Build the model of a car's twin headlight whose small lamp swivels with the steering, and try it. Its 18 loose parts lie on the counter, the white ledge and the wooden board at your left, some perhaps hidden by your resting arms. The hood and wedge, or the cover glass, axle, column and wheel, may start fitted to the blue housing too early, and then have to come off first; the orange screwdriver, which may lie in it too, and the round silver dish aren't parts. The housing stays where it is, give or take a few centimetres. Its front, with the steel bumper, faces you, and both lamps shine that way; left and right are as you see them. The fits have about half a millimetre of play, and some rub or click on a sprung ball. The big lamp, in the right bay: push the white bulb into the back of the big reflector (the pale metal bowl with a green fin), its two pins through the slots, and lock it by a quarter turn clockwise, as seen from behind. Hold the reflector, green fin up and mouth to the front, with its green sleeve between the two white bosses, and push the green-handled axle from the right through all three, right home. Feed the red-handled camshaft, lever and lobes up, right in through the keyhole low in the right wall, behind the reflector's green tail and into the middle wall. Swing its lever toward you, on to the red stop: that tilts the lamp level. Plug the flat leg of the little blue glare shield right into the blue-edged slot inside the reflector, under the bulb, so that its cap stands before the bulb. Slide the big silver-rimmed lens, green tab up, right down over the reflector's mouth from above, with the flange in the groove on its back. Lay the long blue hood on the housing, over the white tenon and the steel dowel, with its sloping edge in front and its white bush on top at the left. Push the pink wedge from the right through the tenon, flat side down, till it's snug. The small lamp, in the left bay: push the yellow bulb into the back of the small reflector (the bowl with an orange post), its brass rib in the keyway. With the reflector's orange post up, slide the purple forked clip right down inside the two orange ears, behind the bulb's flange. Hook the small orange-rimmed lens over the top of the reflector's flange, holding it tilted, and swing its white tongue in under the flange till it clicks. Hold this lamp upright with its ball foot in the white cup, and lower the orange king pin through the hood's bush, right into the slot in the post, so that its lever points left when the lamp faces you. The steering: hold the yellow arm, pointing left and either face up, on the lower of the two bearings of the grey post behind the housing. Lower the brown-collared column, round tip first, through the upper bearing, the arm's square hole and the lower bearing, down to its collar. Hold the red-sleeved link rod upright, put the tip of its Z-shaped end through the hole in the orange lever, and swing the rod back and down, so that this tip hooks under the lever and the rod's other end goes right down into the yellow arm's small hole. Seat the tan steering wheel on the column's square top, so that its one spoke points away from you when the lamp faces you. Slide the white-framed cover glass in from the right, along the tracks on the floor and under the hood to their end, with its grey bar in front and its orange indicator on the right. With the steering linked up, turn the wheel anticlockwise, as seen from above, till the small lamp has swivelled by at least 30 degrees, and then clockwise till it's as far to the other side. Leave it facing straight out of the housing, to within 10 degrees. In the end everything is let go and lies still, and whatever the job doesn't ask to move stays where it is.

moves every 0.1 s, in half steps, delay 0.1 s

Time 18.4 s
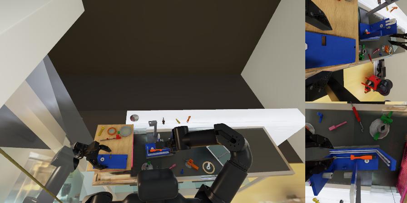C547 R534764379495596527488473595024e591647329 L434759355571571500499500400103e376715270

R472568548494498502500
R490536530
R500516506
hold
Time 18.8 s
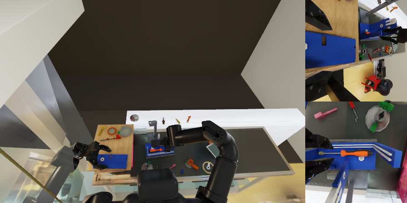C547 R529775386494597524486475596024e583655338 L434759355571570500499500400103e376715270

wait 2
R499520504502500499500
R498532507504502501500
R497536505
R499524502
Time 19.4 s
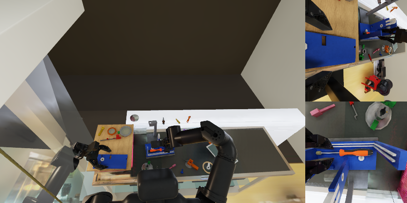C547 R528778387494596526487474596024e582657339 L434759355571570500499500400103e376715270

R499518504
R499516504
R499518504
R499516504
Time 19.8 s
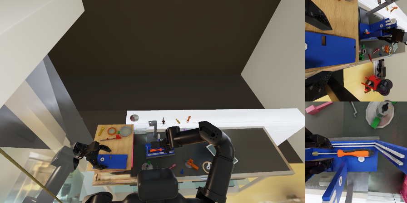C547 R528782388494596526487474596024e581660341 L434759355571570500499500400103e376715270

R499510504
R499510504
R499512504
R501512502
